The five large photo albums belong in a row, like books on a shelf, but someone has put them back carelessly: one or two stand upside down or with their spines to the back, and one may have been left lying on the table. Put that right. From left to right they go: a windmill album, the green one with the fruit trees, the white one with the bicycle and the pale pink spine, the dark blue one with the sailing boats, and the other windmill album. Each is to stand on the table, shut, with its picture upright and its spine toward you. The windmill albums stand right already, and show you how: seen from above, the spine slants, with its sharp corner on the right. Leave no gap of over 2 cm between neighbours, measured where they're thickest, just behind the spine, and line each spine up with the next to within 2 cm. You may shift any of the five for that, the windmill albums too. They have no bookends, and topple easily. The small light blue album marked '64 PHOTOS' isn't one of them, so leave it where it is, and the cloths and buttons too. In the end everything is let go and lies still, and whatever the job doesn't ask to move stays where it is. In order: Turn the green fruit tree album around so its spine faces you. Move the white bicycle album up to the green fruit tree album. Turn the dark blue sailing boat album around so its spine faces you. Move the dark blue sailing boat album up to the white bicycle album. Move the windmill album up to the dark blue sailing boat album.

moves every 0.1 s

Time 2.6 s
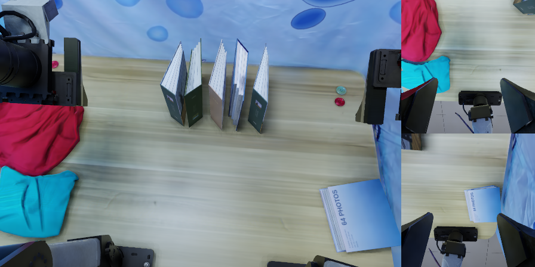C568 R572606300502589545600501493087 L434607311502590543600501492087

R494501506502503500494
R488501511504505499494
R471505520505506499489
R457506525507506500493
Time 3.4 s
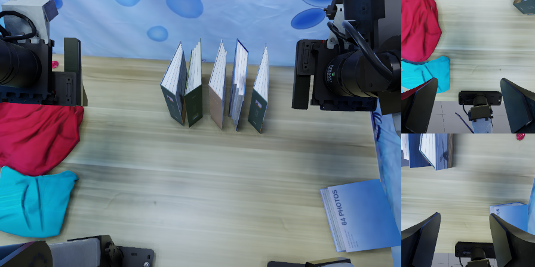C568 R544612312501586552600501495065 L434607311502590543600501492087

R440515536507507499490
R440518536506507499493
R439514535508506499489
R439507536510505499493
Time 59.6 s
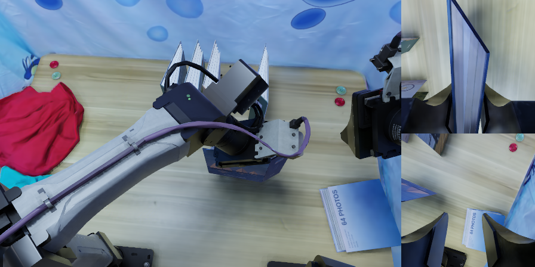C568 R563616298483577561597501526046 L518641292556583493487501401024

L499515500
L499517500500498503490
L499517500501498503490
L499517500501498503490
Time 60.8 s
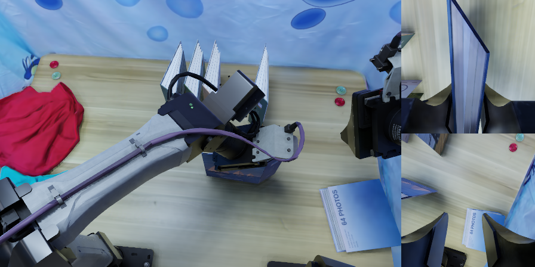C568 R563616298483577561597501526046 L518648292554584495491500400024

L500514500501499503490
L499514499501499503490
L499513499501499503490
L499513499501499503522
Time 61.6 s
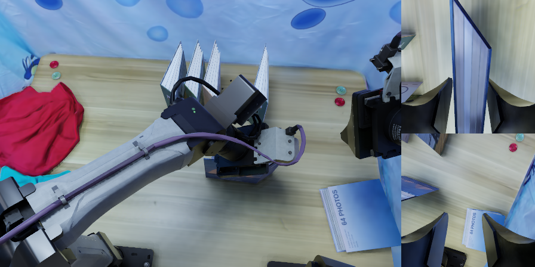C568 R563616298483577561597501526046 L518650292554584497491502400046

L496507499499500503500
L498505499
L499504499
L499504499
L499503498
L499503498
L499503498
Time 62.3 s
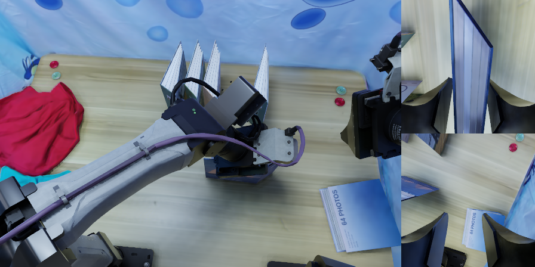C568 R563616298483577561597501526046 L518650292553585497491502400046

L499503499
L499502499
hold
hold
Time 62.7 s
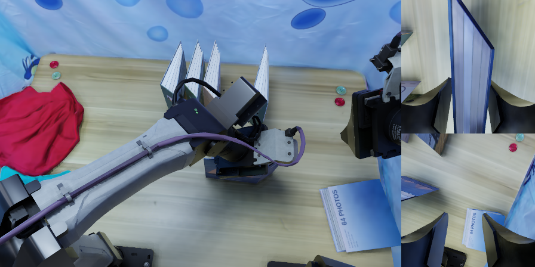C568 R563616298483577561597501526046 L518651292553585496491501400046

hold
hold
hold
hold
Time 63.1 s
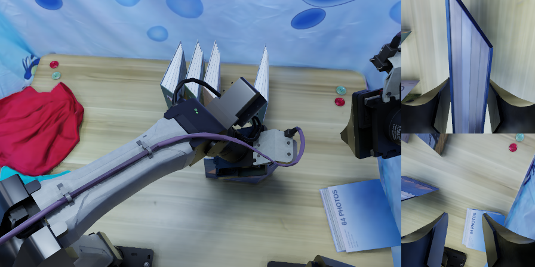C568 R563616298483577561597501526046 L517651292552585496491501400046

hold
hold
L501498501
L501498501
hold
hold
L501498501
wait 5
L498496498499500501500
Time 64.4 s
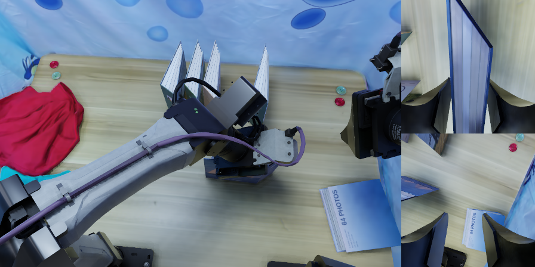C568 R563616298483577561597501526046 L518651292552585496491501400046

L495493496
L494485496498500502500
L493479495
L494471496
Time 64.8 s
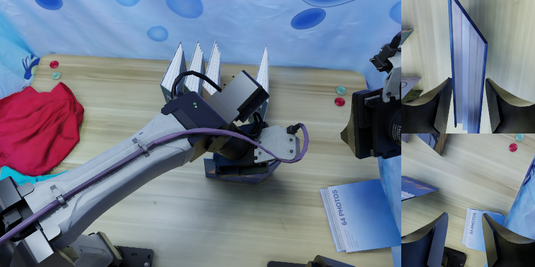C568 R563616298483577561597501526046 L517646292551586495491500400046

L492470496
L488469495
L485468494
L479467494498501501500
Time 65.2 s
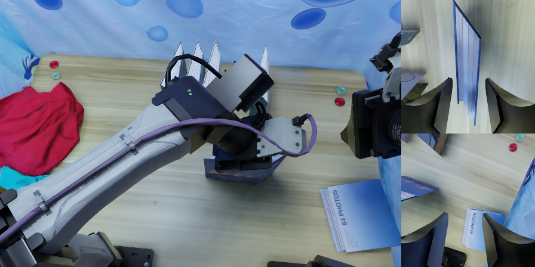C568 R563616298483577561597501526046 L517637291551586495490500401046

L473466495499502501500
L464468497
L458469495499502498500
L451473496499501497500
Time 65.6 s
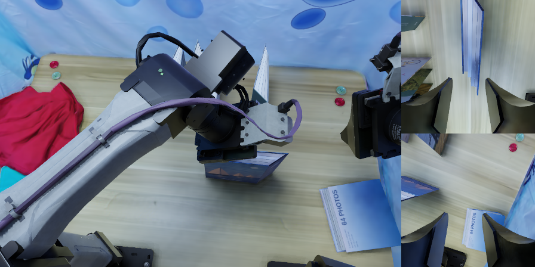C568 R563616298483577561597501526046 L507629294550587496490501400046

L449475498499500496500
L446480510500493495500
L444484521500487494500
L438488531500479493500
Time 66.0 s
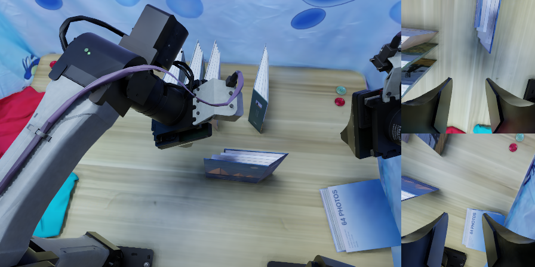C568 R563616298483577561597501526046 L489624302552585503504502400046

L436491536500474492500
L432492534501472492500
L429492530502471492500
L427492524503471492500
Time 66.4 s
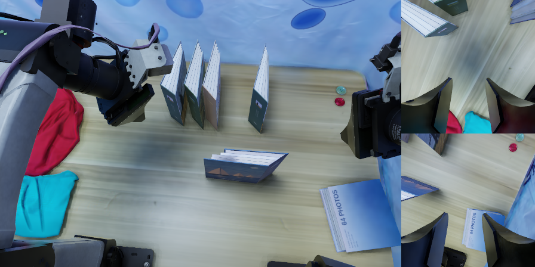C568 R563616298483577561597501526046 L463623315551583522539501408046

L425492519504471492500
L424493512505471493500
L423493507505472493500
L423493500506472494500
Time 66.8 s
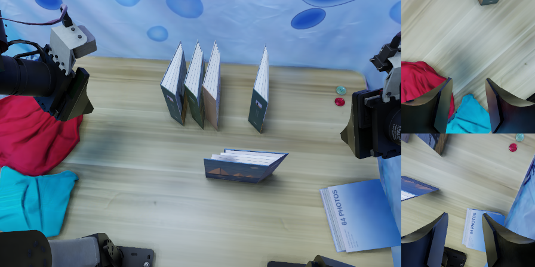C568 R563616298483577561597501526046 L435622319543581541569500428046

L423493495507472494500
L430494491507475495500
L437495491507478496500
R498501499500497499500 L457496495506485498500
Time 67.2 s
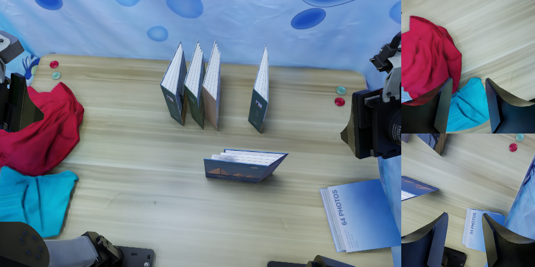C568 R563616298483577561597501526046 L410622313530578554588499453046

R495502498499494498500 L472496500505491498500
R487505495498486496500 L487496504505496499500
R480508492497478495500 L494496506505499499500
R470512489494469494507 L497497506505499499500
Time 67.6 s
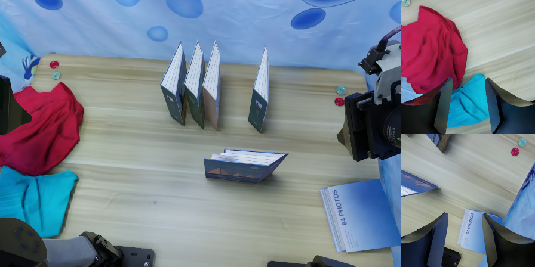C568 R561616297479578559593497537047 L406621313528578556590499457046

R464515487493463494507 L497497506505499499500
R460516486492460494507 L497497506505499499500
R459514486492459493500 L498497505504499499500
R461513486493461494500 L498498504503500499500
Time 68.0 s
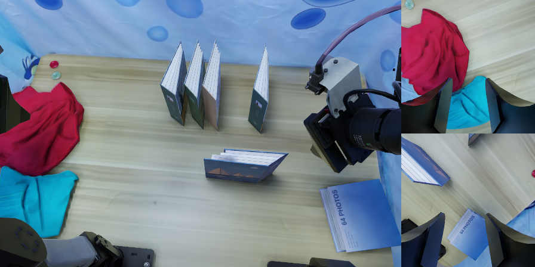C568 R549621295466584542572495569055 L406621314527577558591500458046

R463511487494462494500 L500499503
R467510488495466495500
R469510488495467495500
R470511488495470496500
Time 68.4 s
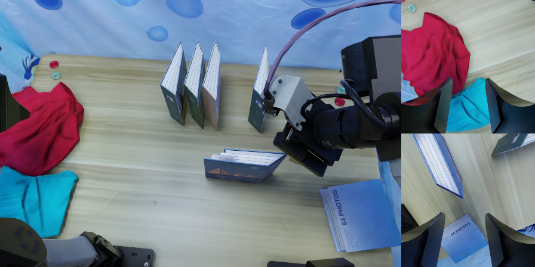C568 R538626293459588525544494590055 L406620314528575559590500457046

R471511489495471496500
R472511490495475497500
R473511492496479497500
R475510494496485498500
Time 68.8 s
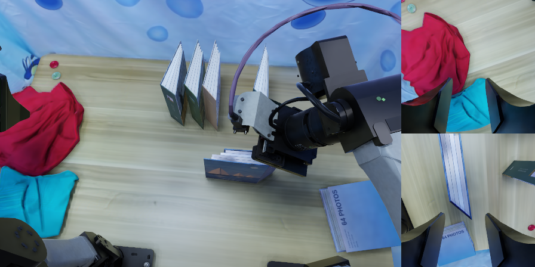C568 R529630292458590512521497598055 L406620314528575559590500457046

R476510496497491499500
R482510496497494499500
R487509496498497499500
R493509496497499498500
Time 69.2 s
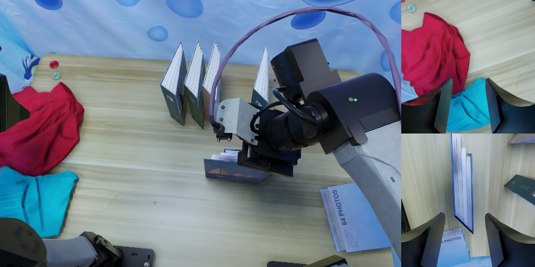C568 R524631292457590509514497599055 L406620314528575559590500457046

R497509495496500498500
R500508496496500498500
R501508495496500498500
R501508495496500498500
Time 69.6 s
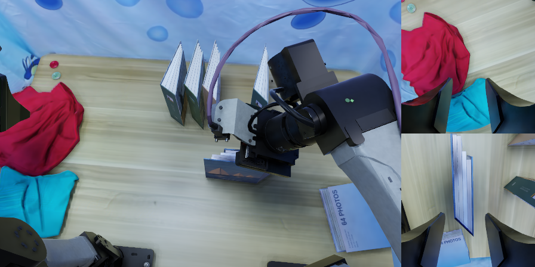C568 R523631292457590509513497599055 L406620314528575559590500457046

R501508495496500498500
R500507496497500498500
R500505496
R501502497
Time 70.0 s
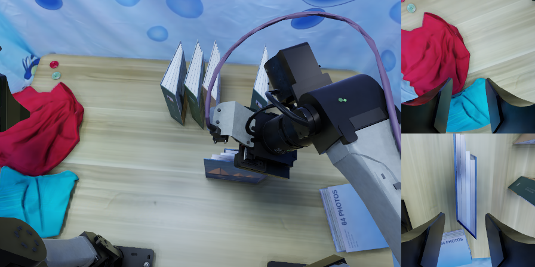C568 R523633291458590506513499599055 L406620314528575559590500457046

hold
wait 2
R500501500
R499503500
R498507503500499500500
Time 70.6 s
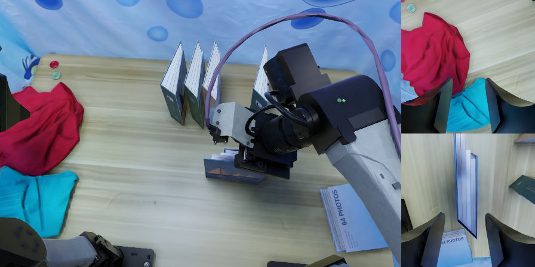C568 R523634290458591506514500599055 L406620314528575559590500457046

R496510505
R495512507
R494513507
R495513506
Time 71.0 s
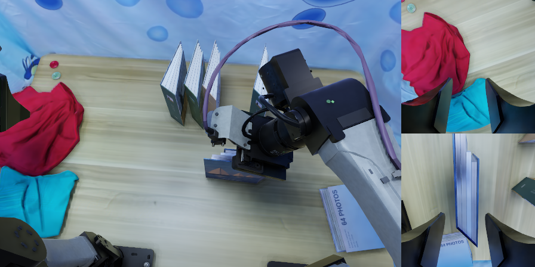C568 R523638291459591504513501599055 L406620314528575559590500457046

R495512506503499501500
R496512504502499501500
R497512503
R497509503
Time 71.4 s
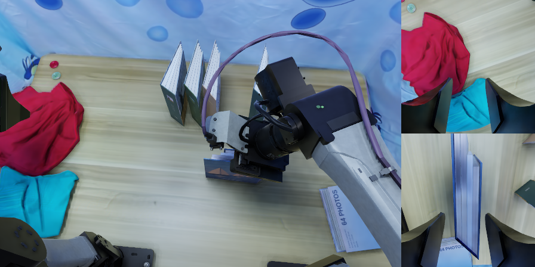C568 R522643290459591503512502599055 L406620314528575559590500457046

R497506504
R497501504502499501485
R497499504502500501485
R498498503502500501491
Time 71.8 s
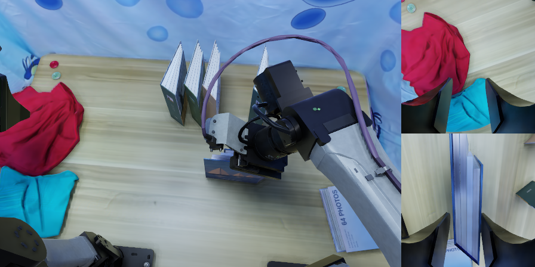C568 R522644291459591503512502599041 L406620314528575559590500457046

R498498503
R498498503
R498498503
R498498502
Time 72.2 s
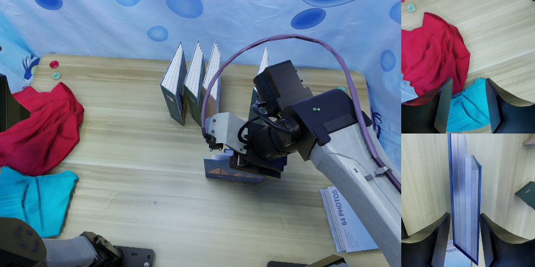C568 R522644291459591504512501599041 L406620314528575559590500457046

R499499502
hold
hold
R500499500501500500460
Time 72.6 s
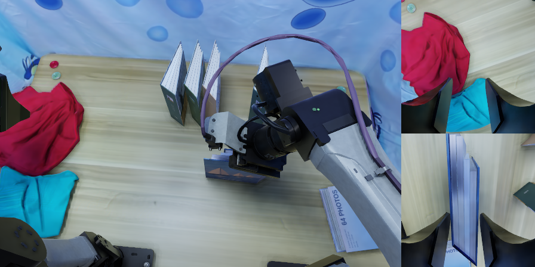C568 R522644292459591505512500599035 L406620314528575559590500457046

R500499500500500500460
R500499500500500500473
R500499500500500500473
R500499499500499500473
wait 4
R500496499500501500490
R501492499499503500490
R500487501499510500490
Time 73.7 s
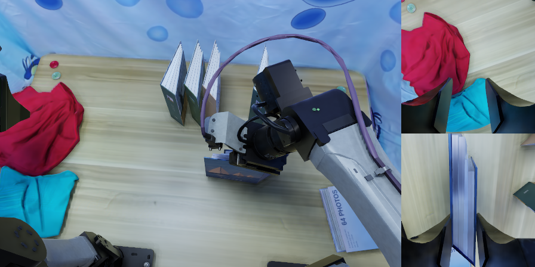C568 R522644291459591505513501599029 L406620314528575559590500457046

R499483504500517500490
R495482507501527500490
R492483509503534501490
R492485510504539502490
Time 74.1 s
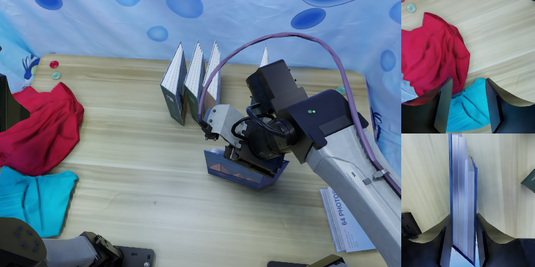C568 R521643291464593510535504594029 L406620314528575559590500457046

R491485513506542502490
R492487513506543502490
R492491511505543502490
R493493511505544502490
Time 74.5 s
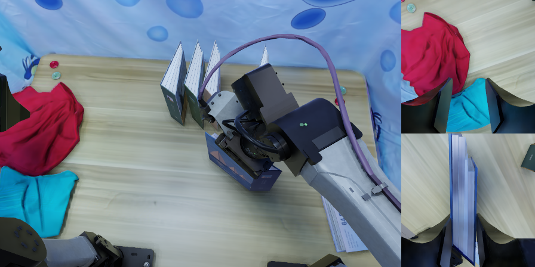C568 R518641292472593523567501575029 L406620314528576559590500457046

R494493511505544502490
R495493511506544502490
R495494511506544501490
R495494512506544501490
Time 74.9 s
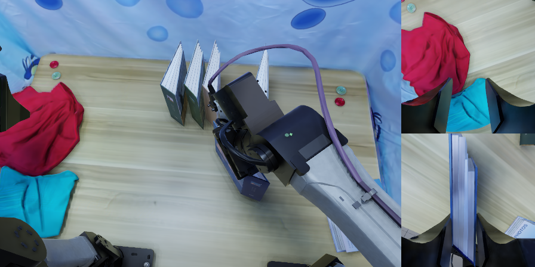C568 R515641291485593533592500540029 L406620314528576559590500457046

R494494513506544500490
R493493514506543500490
R493492514506542500490
R494491515505535500490
